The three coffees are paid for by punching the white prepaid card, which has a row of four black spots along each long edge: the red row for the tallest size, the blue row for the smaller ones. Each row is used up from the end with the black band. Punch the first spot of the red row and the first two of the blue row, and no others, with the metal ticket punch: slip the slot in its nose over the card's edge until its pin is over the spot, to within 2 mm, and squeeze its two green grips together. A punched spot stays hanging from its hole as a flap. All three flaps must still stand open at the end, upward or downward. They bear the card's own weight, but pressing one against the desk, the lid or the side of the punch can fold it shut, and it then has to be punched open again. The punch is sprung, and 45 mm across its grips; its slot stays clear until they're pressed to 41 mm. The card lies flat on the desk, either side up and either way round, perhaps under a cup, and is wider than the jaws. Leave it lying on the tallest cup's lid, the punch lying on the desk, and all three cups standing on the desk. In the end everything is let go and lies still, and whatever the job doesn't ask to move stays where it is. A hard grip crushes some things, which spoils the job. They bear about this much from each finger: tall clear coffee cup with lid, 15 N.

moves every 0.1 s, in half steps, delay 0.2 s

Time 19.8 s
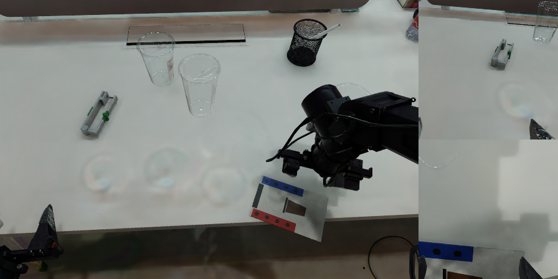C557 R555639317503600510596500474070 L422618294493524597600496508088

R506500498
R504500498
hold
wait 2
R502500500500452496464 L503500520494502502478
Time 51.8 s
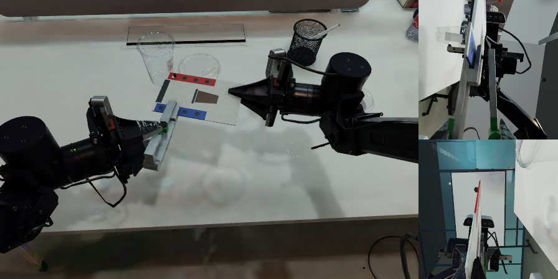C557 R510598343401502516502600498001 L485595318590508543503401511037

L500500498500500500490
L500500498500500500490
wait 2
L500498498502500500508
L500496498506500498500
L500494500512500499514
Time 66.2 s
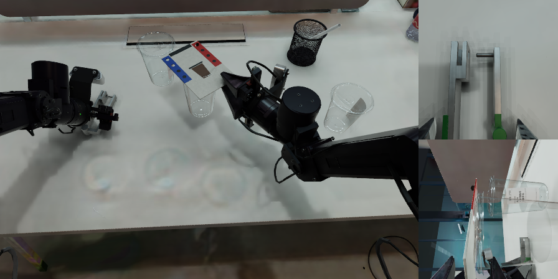C557 R509610362436505576504600497026 L432643365513580558597501477066

R530484466 L497460480
R526482467 L499454484
R526458469 L499442484
R528434465 L497434478
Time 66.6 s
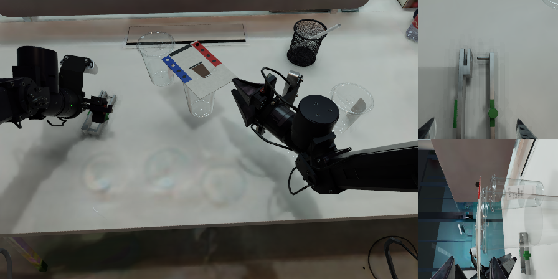C557 R515608356436504577504600498026 L432633363513580559597501477066

R517452477 L497454484
R507494490 L499484490
R500520498494498498500 L500508492
R500512500 L500508494
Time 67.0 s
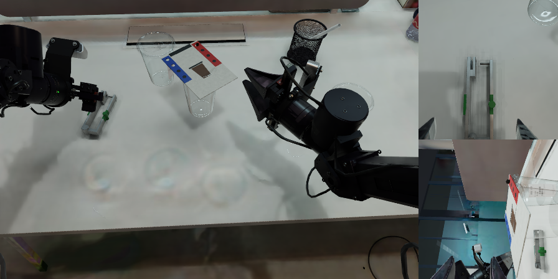C557 R519597352436502577503600500026 L432622361513579559597501477066

R500510500 L500508496
R500510500 L500508496
R500508500 L502506496
R500504498 L502506498
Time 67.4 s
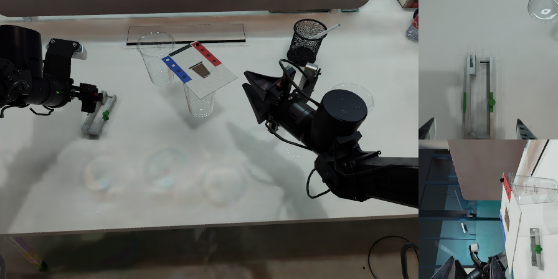C557 R519598352436503577503600499026 L432623360513580559597501477066

L500504498
hold
hold
hold
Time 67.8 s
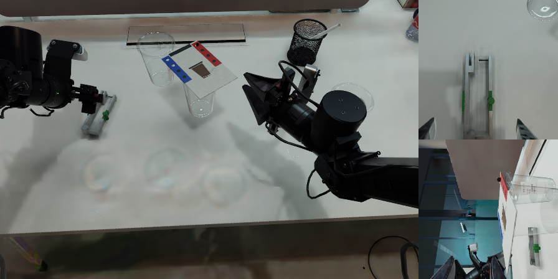C557 R519599351436503576503600499026 L432623360513580558597501476066

hold
hold
hold
hold
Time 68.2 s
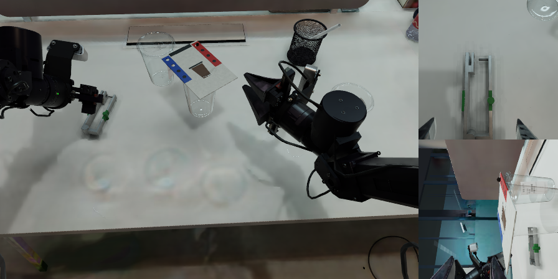C557 R519599351436503576503600498026 L432623360513580558597501476066

hold
hold
hold
hold
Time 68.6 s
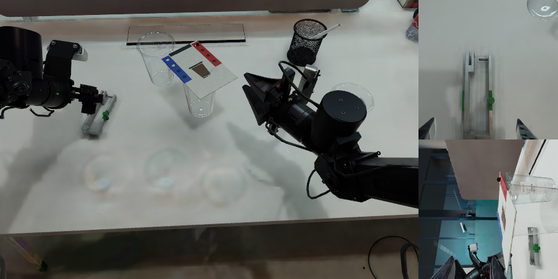C557 R519599351436503576503600498026 L432623360513580558597501476066

hold
hold
hold
hold
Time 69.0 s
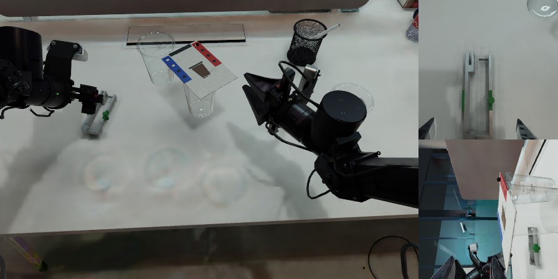C557 R519599351436503576503600498026 L432623360513580558597501476066

done
